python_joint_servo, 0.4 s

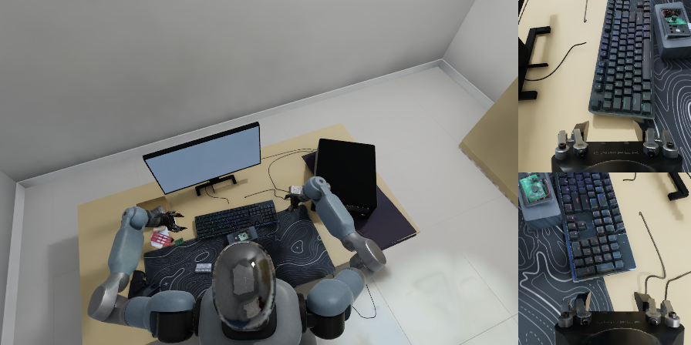R joints -16 53 -15 75 -13 -18 -68, 575 -165 114, 19 39 -90, 98 -3 19, 62. L joints 39 -35 -11 -76 -2 9 69, 496 356 110, 27 -48 -83, -94 -32 -12, 63. Camera -114 -42 1486, 55 1 -84, -3 -100 -2
right.servo_j([-0.271, 0.920, -0.263, 1.317, -0.235, -0.321, -1.189])
right.gripper.move(0.062)
left.servo_j([0.683, -0.617, -0.188, -1.328, -0.027, 0.155, 1.196])
left.gripper.move(0.063)

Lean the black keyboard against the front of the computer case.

right.servo_j([0.011, 1.253, -0.488, 0.793, -0.396, 0.006, -1.291])
left.servo_j([0.329, -0.789, 0.081, -1.012, 0.161, -0.068, 1.338])
left.gripper.move(0.062)
